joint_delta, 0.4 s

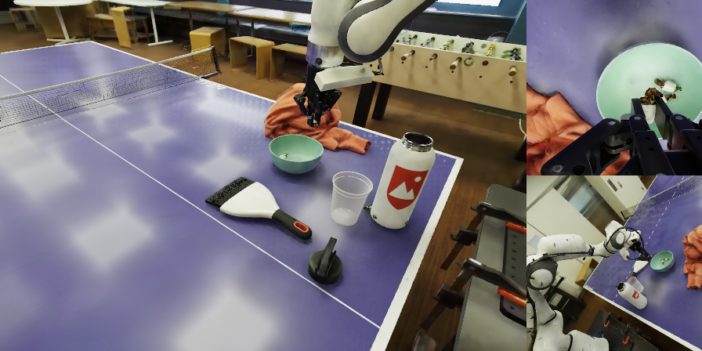R joints -26 32 22 -107 -30 139 44, 654 -87 174, 8 -12 -99, 52 85 -6, 17. Camera 328 588 506, 48 -65 -58, -79 -61 2

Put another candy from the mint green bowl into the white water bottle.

R393180590206742482321483
